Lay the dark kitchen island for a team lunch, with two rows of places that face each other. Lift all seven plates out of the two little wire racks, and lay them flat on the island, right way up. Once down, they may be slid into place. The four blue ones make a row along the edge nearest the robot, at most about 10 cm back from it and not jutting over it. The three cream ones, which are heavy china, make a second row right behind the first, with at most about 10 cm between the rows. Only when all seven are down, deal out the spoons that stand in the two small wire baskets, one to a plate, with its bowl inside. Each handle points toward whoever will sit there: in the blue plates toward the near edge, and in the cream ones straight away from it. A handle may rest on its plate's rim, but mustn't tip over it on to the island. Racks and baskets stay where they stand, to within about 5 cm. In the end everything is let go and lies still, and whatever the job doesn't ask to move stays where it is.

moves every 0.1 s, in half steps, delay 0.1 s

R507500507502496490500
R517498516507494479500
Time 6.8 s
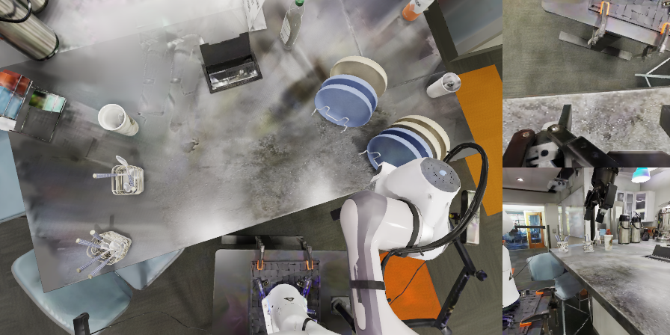C584 R580685236495596471404487476089e552598141

R540496538515486455500
R557494558521480436500
R567492571529476425460
R570488576532474420460
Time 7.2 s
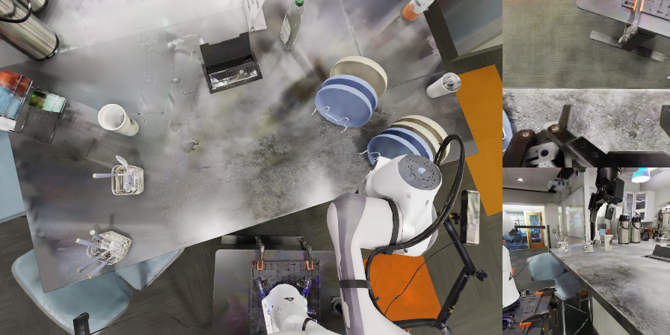C584 R587686242518596478406510469087e551598142

R572488574537474422460
R574488572537472426460
R573490566540470431463
R574490562539470435473
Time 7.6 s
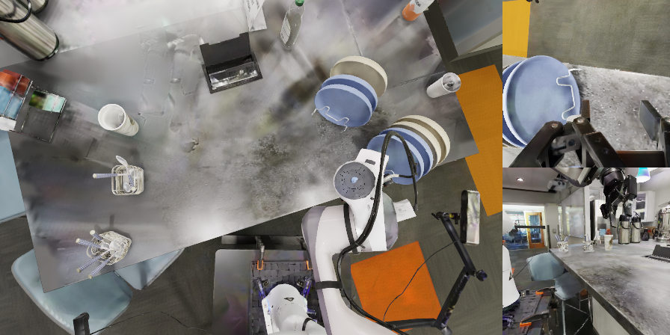C584 R599684256557582499424552462050e549598141

R572492558538468444483
R567492555537468448494
R563494555534464454500
R559500556530462459500
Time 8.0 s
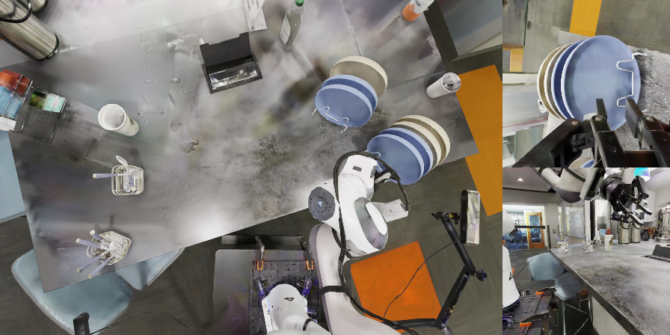C584 R611683265578558524452580465027e549598141

R550506551523464468500
R546510548518466475500
R536510537514474484500
R529510528508480489500
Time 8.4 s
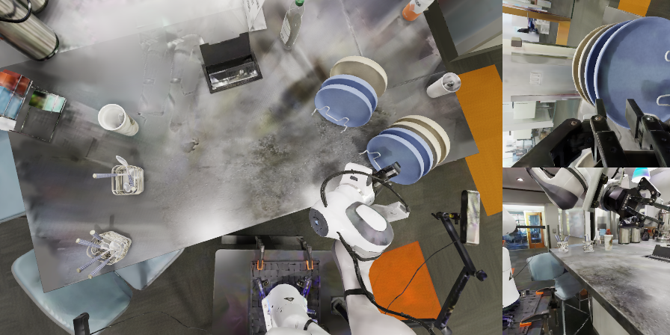C584 R619683272581538544474591469028e550598144

R517506520505488495500
R508502515502492500500
R504500514
R504498512
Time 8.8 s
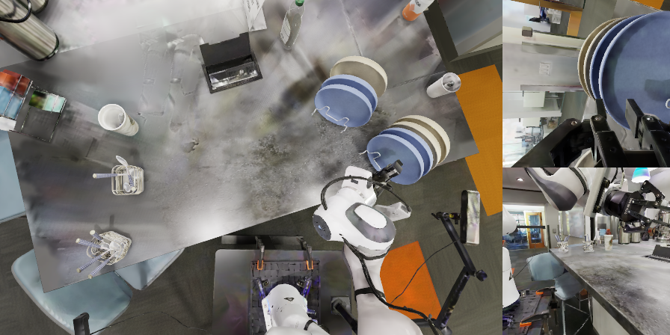C584 R621684274580534549480593469028e551598147

R504496512
R506496511
R505496509
R505498507
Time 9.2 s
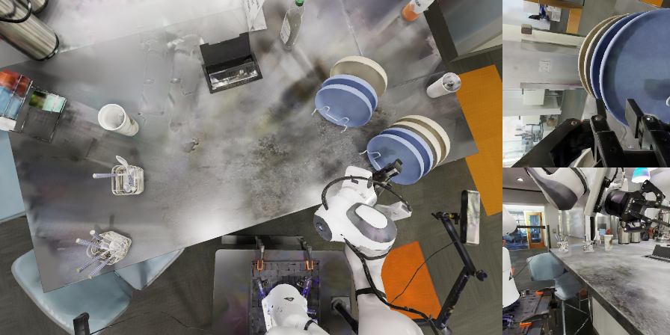C584 R621684275580534550480593469028e551598147

R503502506
R501504504
R500504502
R500502502
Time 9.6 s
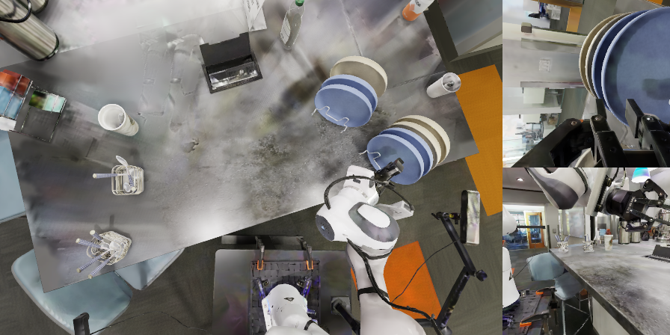C584 R622684275579534551479593469028e551599147

hold
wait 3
R509502505
R520508511
R542518526500498500500
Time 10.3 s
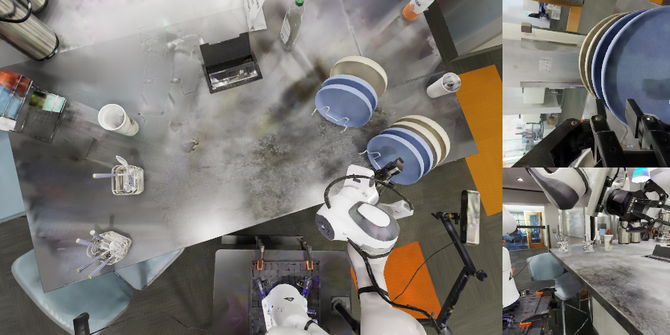C584 R622684276579534551480593469028e552599148

R563528539500496500500
R576536549
R581540554
R569538556
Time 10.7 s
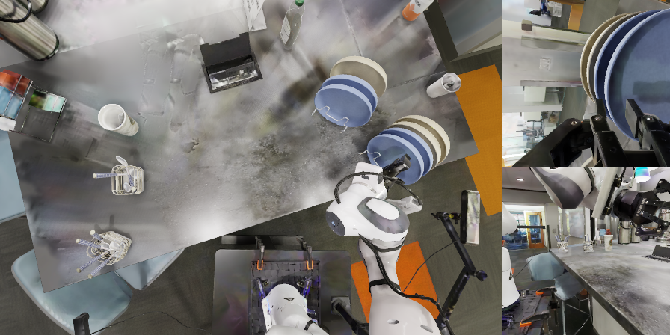C584 R630687279578534552480593469028e554600154

R559532554
R541524546
R530516536
R520508527
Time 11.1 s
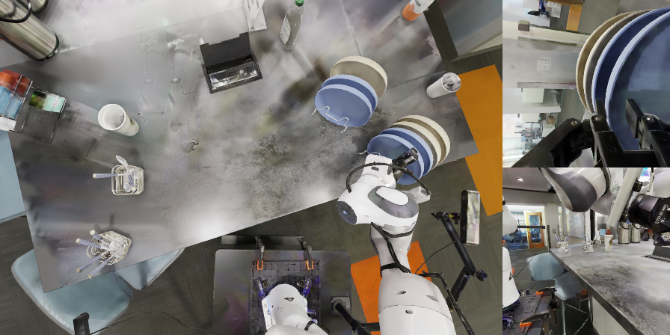C584 R639692285579534552480593469028e558603164

R513502518
R506498513
R501498508
R499496506
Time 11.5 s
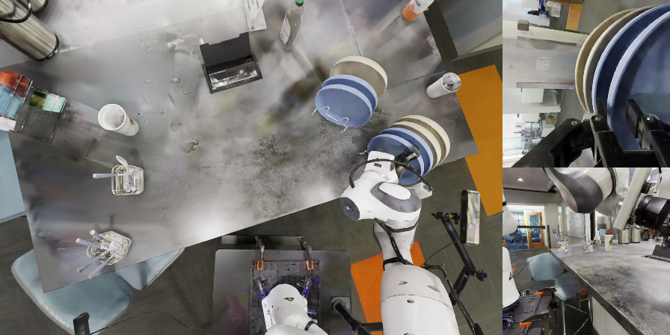C584 R642693288578534552480593469028e560604167

R499498504
R499496504
R499498504
R499498504500498502471
R500500502500498500472
R500500500500500500475
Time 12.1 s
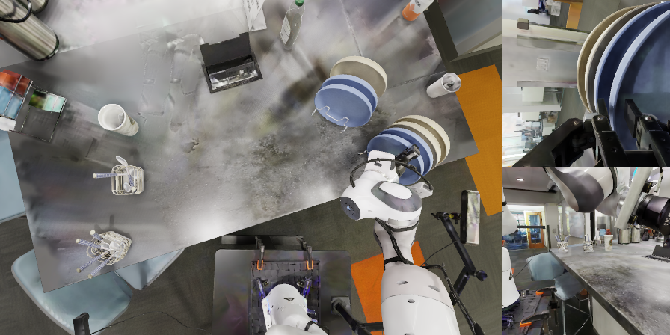C584 R641692288578534552480593469020e560604167

R502500500500500500485
R500504498500500500495
R500504498500500500495
R500504498500500500495
R500504498
R500504498
R500504498
R500504498
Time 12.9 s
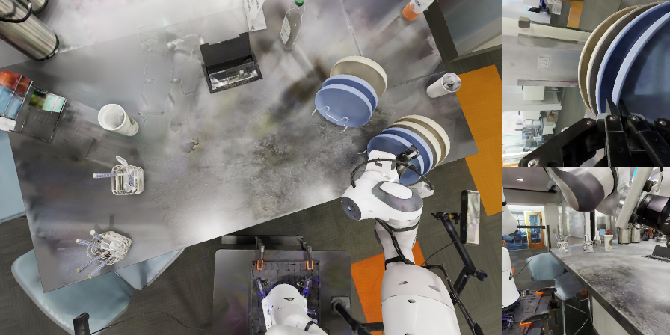C584 R642692289578534553481593469005e560604167

R500504498
R500504498
R500504498
R500504498
R500504498
R500504498
R500504498
R500504498
R500504498
R500504498
R500504498
R500504498
R500504498
R496496499503502495495
R494488499508502489495
R494464499510502484495
R492440501510500484495
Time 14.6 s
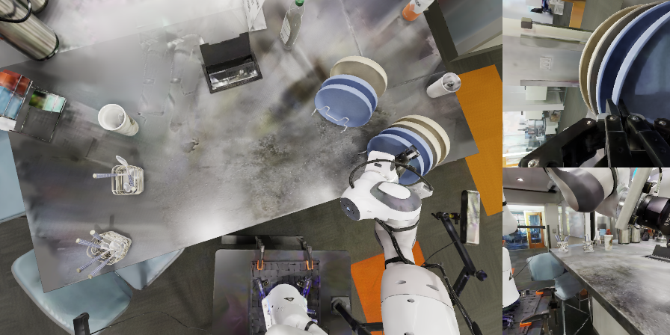C584 R642692289578532553482594471005e560604167

R494416501508500487495
R494390503506500487495
R494368503506500489495
R494354503504500489495
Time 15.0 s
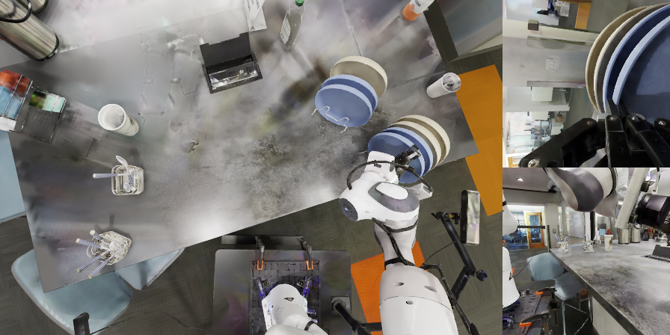C584 R642688289579529554484595473005e559603166

R494348501502500490495
R494346503499498492495
R486354500498500498495
R478362499494502503495
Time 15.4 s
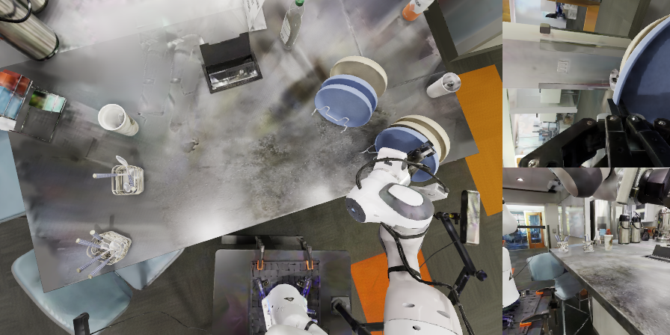C584 R642673289580526554485596476004e557601160

R448394494490506514495
R420422492487508522495
R389460487484508529495
R371486479481510533495
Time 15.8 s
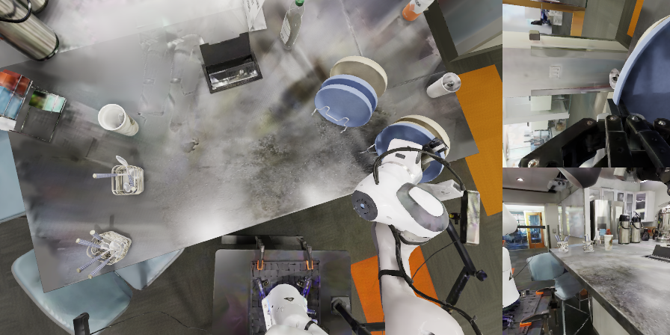C584 R636664289579536549473593474004e555600154

R365516464477512536495
R364534454474512540495
R367550448472512543495
R370558445470510545495
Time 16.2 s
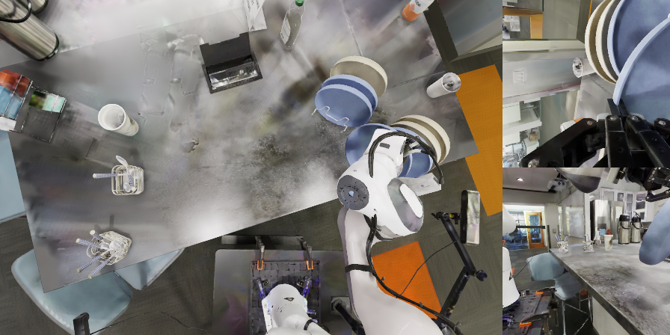C584 R617670288572557540451582470004e552599152

R372564445469508547495
R374570446469506549495
R377576448469504551495
R379582452470504553495
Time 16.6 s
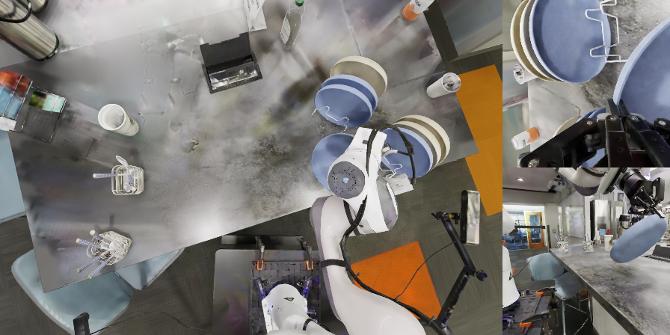C584 R598685282556579526429562466004e550599152

R382588457470502555495
R385592461471500559495
R392594466473500561495
R396596467473500561495
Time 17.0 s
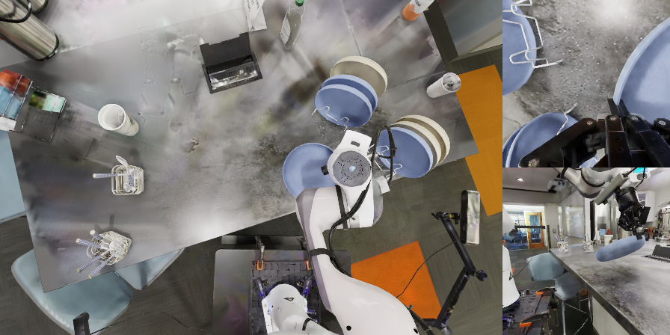C584 R582701276531594513413534465004e550600156

R400596471475498560495
R403596472475498562495
R416592478479496560495
R429588485482496557495
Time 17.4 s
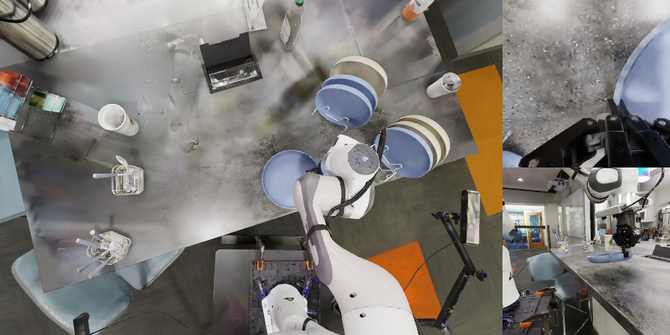C584 R569720271501600500405501468004e551602165

R453572497490492540495
R471556506496490525495
R480538515500490514495
R481528521505490509495
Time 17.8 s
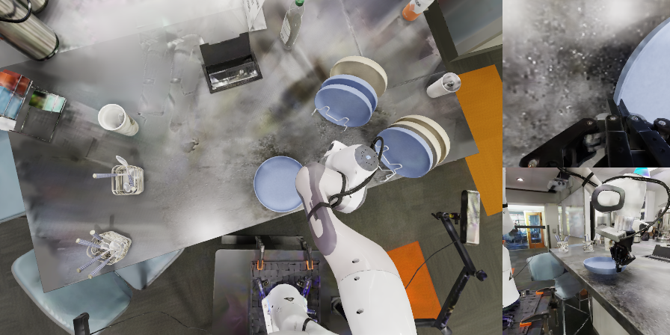C584 R563736267484598492406482471004e552606174

R484518525507490507495
R483514523507488507495
R481506523507488507495
R481500523507490507495
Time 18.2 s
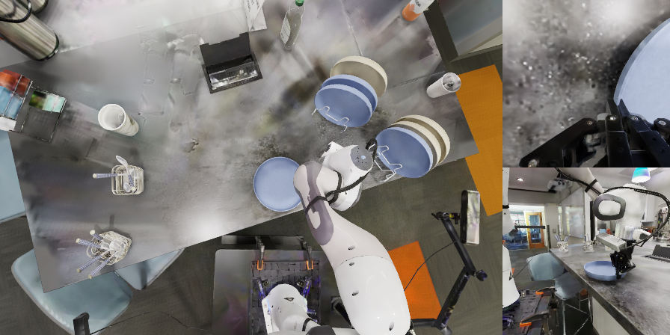C584 R564742267483598491406481471005e552608178

R481498521507490507495
R483498521507490507495
R483498519507490507495
R483498519507490507495
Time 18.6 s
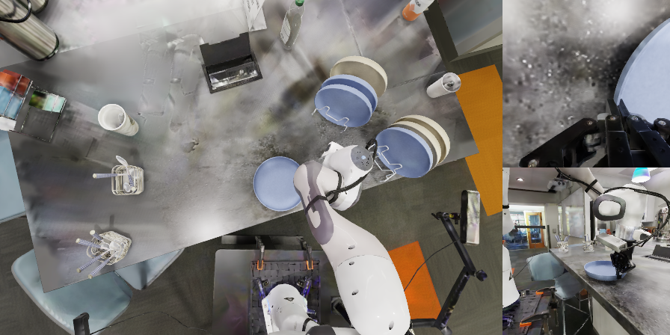C584 R563742267483598491406481471004e552608179

R483498519507490505495
R483498519507490505495
R484496515505490505495
R488496512503492504495
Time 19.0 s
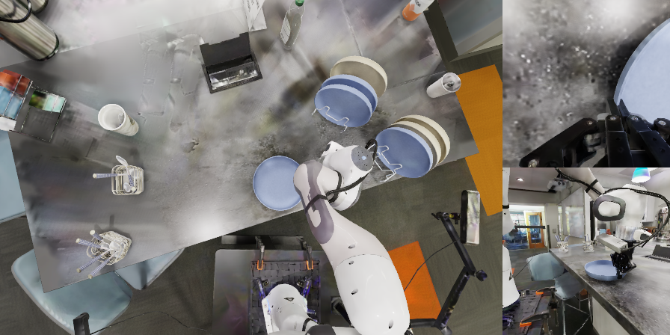C584 R563742268482598493407480470004e552608179

R489496510503494504495
R491496507
R495496505
R498496502
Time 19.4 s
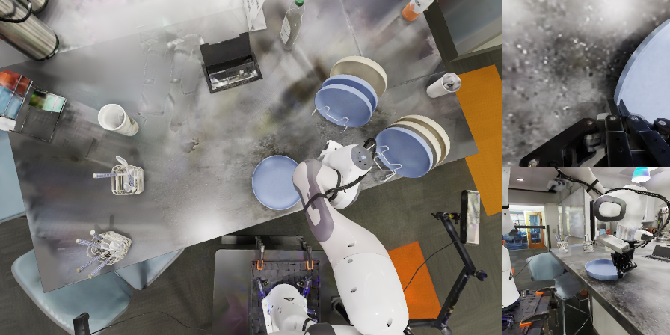C584 R562742270481598493408480467004e552608179

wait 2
R500496498
R500496498
R500496498
R500496498
R500496498
R500496498
R500496498
R500496498500500500523
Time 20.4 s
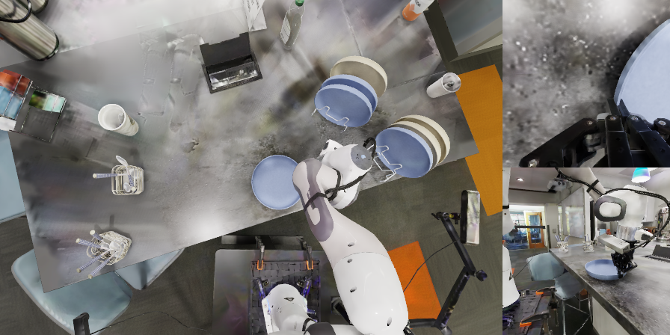C584 R561742270480598494408479466004e552609180

R500496498500500500523
R502488500500500500522
R504480499500500500512
R510450500
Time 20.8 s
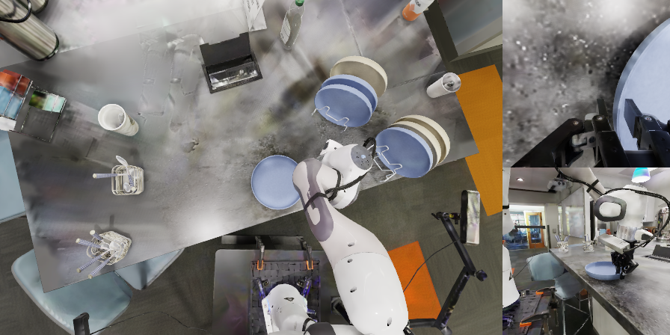C584 R561742270480598494408479466026e552608179

R514424500
R538398496505498481500
R560382493512496460500
R580380484520494442500
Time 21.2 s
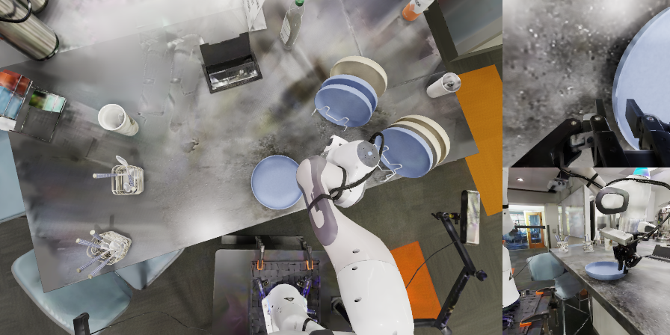C584 R564734273484599496408483465028e552607176

R586384479524494434500
R589396474528494433500
R591404474530494433500
R593412476533492436500
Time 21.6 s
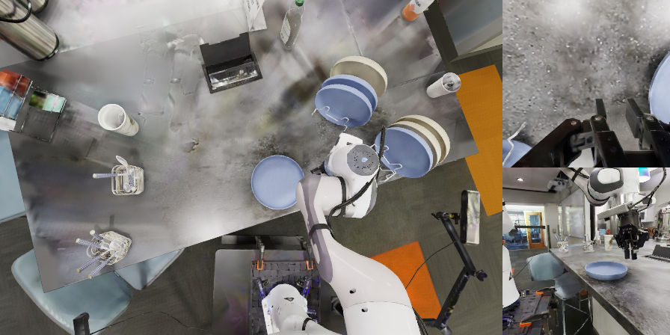C584 R578716274516598506410517461028e551602163

R594416480535492438500
R594418482535490440500
R597420483534490442500
R597424485534488446500
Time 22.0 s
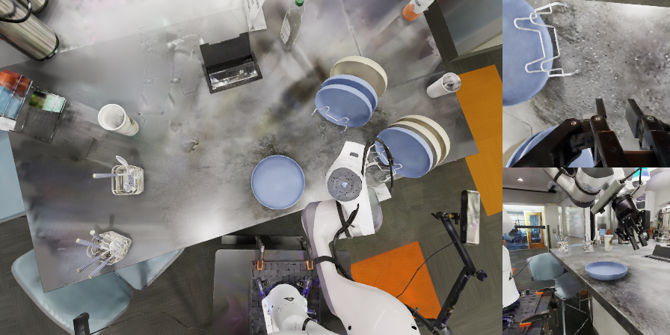C584 R594703274547585521423552463028e551599153

R596426489533488448500
R594432492533486450500
R590436494531484453500
R587446499530482457500
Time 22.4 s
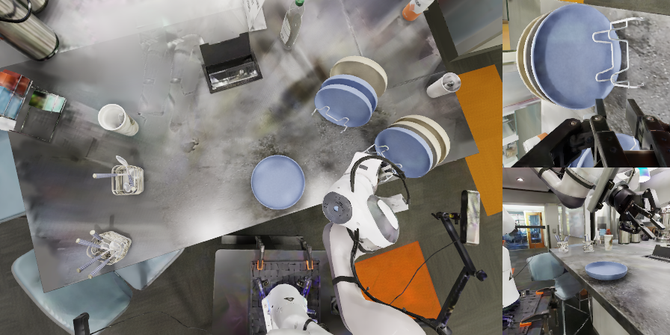C584 R612691274568564535444577470028e552599147

R587452503528480459500
R578468508523480468500
R571482515520480475500
R550500521512482484500
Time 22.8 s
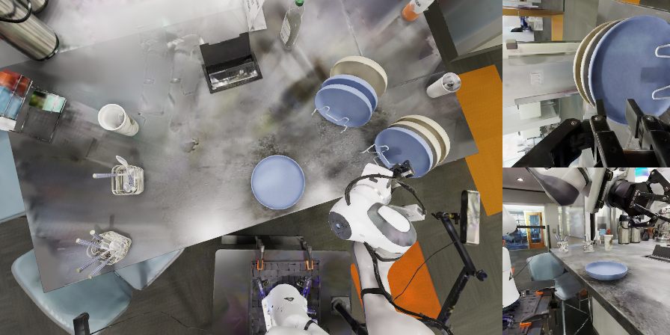C584 R628682274578541547466591478028e552599147

R530512526507484491500
R510518525504488497500
R499518520502490502500
R494516515501490504500
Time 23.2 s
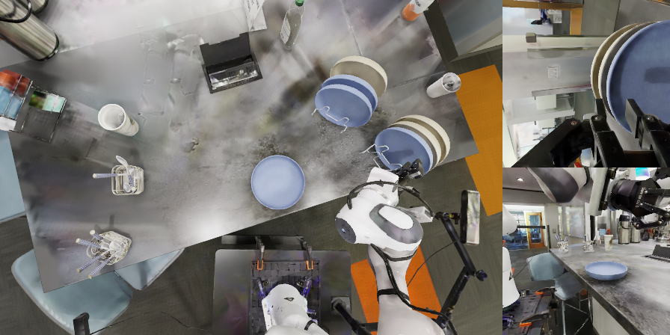C584 R634681275579533552473595481028e554599149

R494514511501490504500
R493514509501492504500
R493516507499492504500
R495514505499494504500
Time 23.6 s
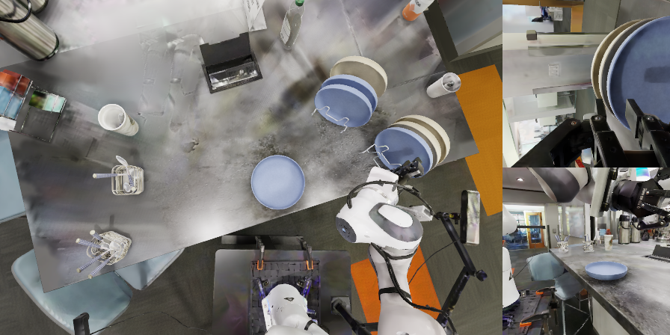C584 R634682276578532553473595481028e554599150

R497510505
R498504502
hold
hold
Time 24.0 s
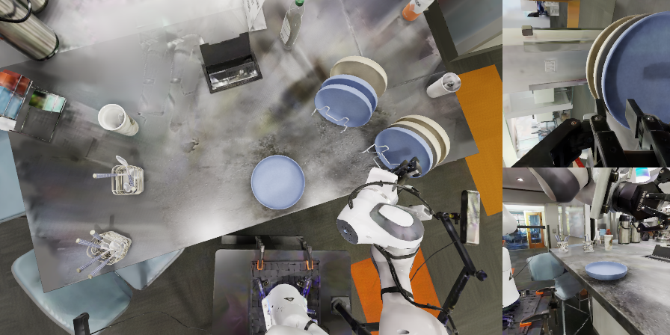C584 R633683277576534555472594480028e554599151

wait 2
R509504507
R519508515
R539518532
R556530548
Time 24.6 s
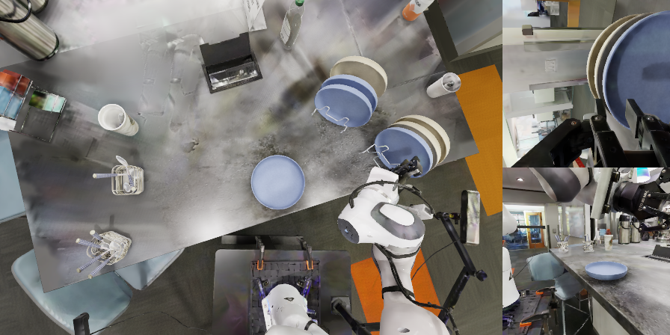C584 R634683278576534555472594481028e555599152

R568538560
R575542567498500502500
R569540566
R562534559
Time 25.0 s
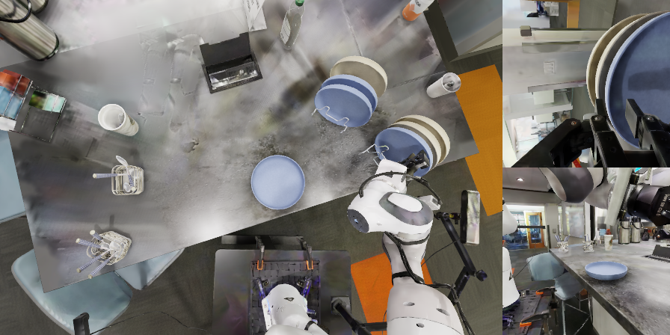C584 R644688284577534555472594480028e559602162

R546524550
R534516539
R521508529
R514502522
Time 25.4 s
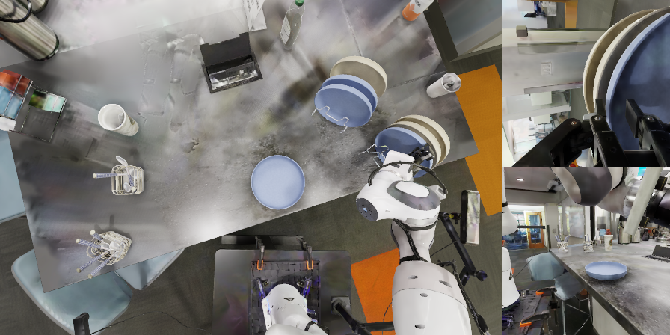C584 R651692290576535554471594480028e563606171

R506498515
R503496510
R501496506
R501496504
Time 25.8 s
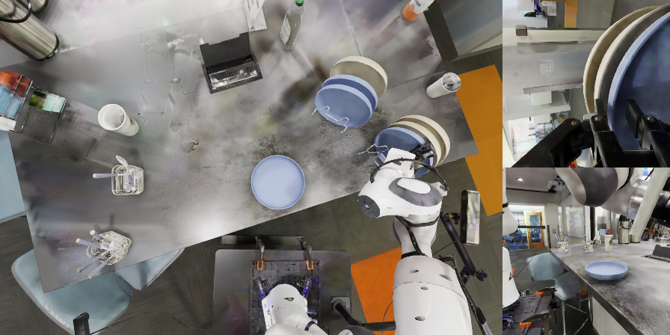C584 R652693291576535554472594480028e564607173

R499496504
R499496504
R499496504500500500472
R498498502500500500472
R498500502500500500475
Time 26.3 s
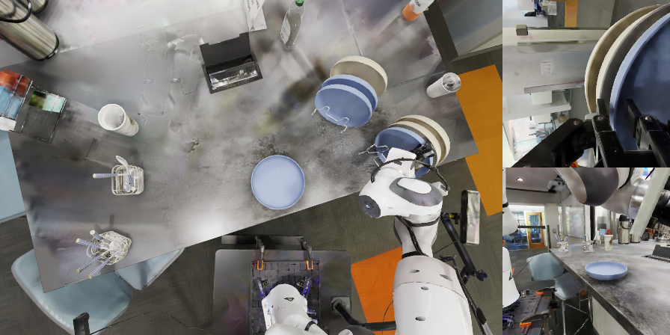C584 R652692292576535555472594480019e564607173

R498500500500500500486
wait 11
R496494501503500493496
R494486501508500487496
R492462501512500484496
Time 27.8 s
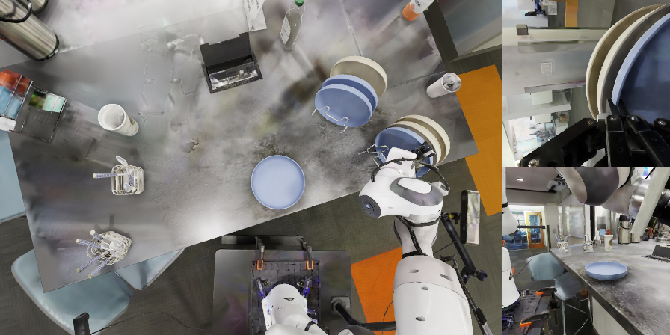C584 R652692292576534555472594480004e563607173

R492436501511500482496
R492410501510500484496
R495388497508502487496
R501376492506502489496
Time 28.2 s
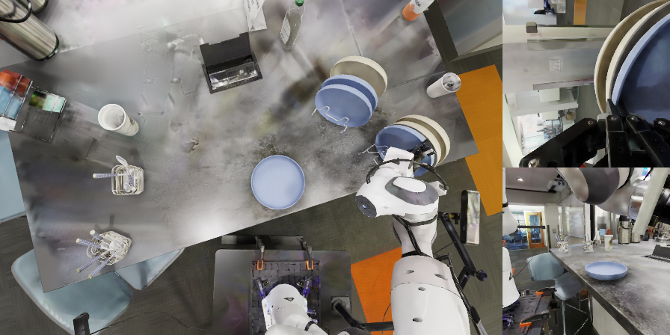C584 R651688293577529557476596483004e563606172

R504374489505504491496
R504370489501504494496
R504370489
R495386483499506506496
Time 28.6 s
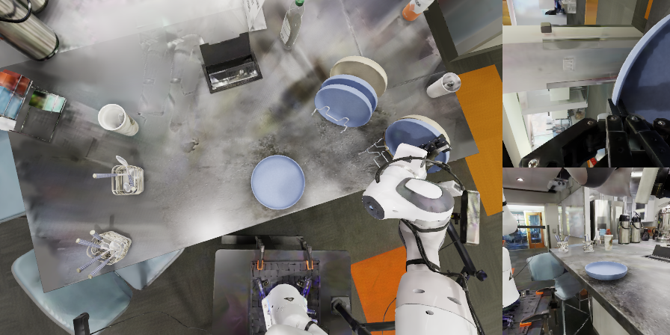C584 R651672294578525557479597486004e561603166

R486402476498510514496
R464440465498518527496
R447470458497524535496
R431510448495528545496
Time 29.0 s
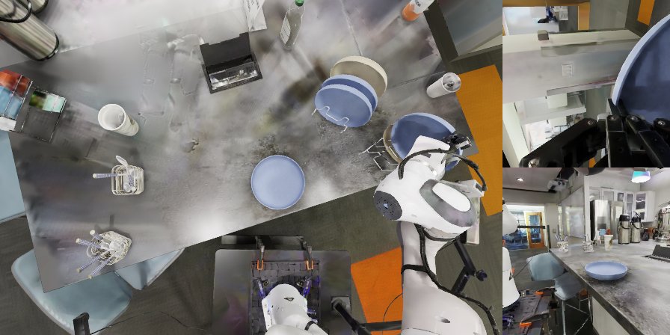C584 R649659293578532553469594488004e559601160

R422542437493532550496
R424570425488536554496
R425586418486538557496
R429600418483538561496
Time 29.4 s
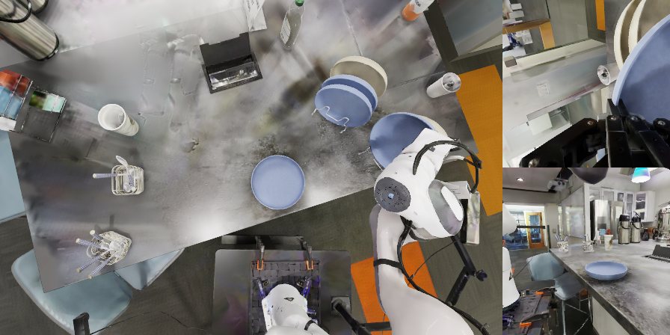C584 R638665290573553543443582495004e556600156

R433608419481538564496
R438616423482536566496
R440620426482534566496
R445626433480530568496
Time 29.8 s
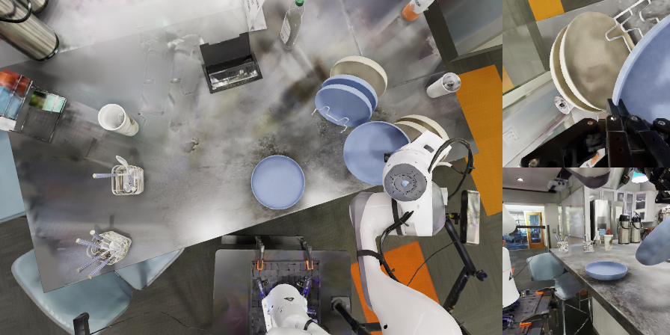C584 R629680282558577527419559505004e555600156

R449632441480528570496
R453634446481526572496
R456634452483526571496
R459632458485524571496
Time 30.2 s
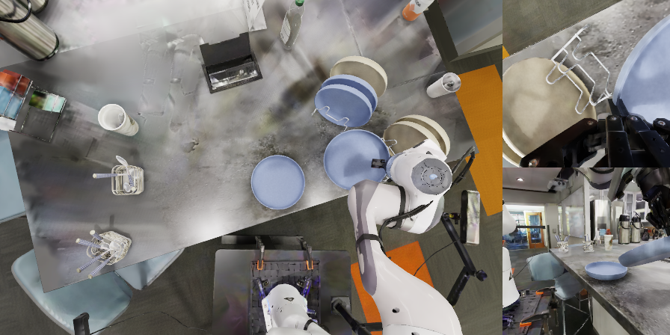C584 R621699275530594516405528517004e557601161

R464630465485524573496
R471626472487520571496
R477624479490518568496
R482610489491510550496
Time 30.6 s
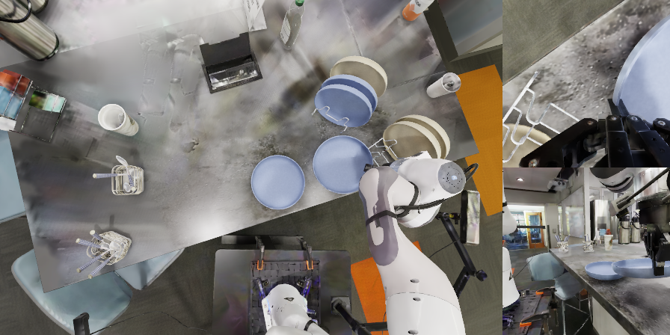C584 R617719270498599510405495530004e561605170

R483596496495504533496
R478574503495500521496
R475558506498498514496
R479544507500496510496
